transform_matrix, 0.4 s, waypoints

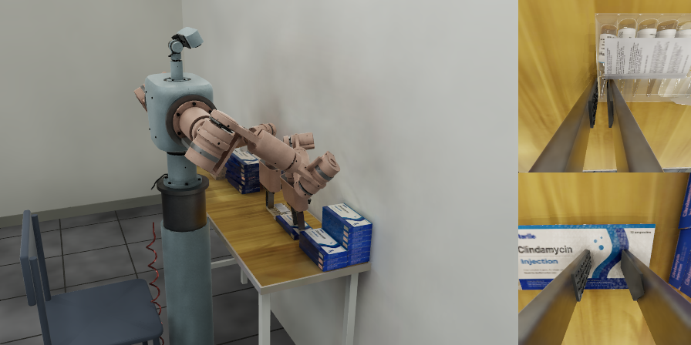R 407 -112 35, 17 -1 -99, -3 -100 0, 37. L 388 122 18, 0 0 -100, -4 -100 0, 10. Camera -383 -1654 871, 35 87 -34, 93 -38 0
right matrix: 0.985 -0.034 0.169 0.407 -0.034 -0.999 -0.008 -0.112 0.169 0.002 -0.986 0.035; gripper: 0.037
left matrix: 0.999 -0.042 0.004 0.388 -0.042 -0.999 -0.003 0.122 0.004 0.003 -1.000 0.018; gripper: 0.010

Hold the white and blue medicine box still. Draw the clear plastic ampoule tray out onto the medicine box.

right matrix: 0.984 -0.025 0.174 0.406 -0.025 -1.000 -0.005 -0.112 0.174 0.001 -0.985 0.035
left matrix: 0.999 -0.040 0.012 0.388 -0.040 -0.999 0.002 0.133 0.011 -0.002 -1.000 0.020; gripper: 0.004
